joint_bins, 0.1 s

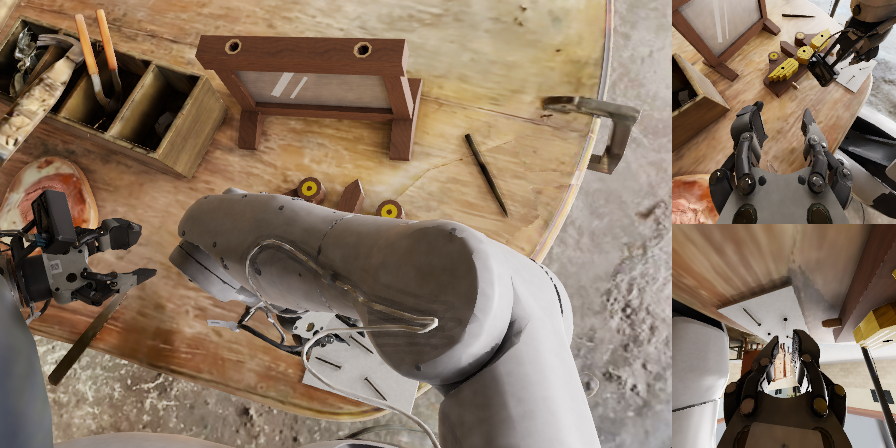R joints 1 -110 -36 -64 17 15 82, 269 44 40, -15 -38 -91, 93 -37 0, 17. L joints 13 8 31 -111 44 -19 26, 295 315 133, 56 -67 -49, -77 -64 0, 49. Camera 179 -161 851, 26 30 -92, 27 -94 -23

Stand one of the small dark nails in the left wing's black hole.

125 127 126 130 127 127 126 34 128 128 128 128 128 128 128 106
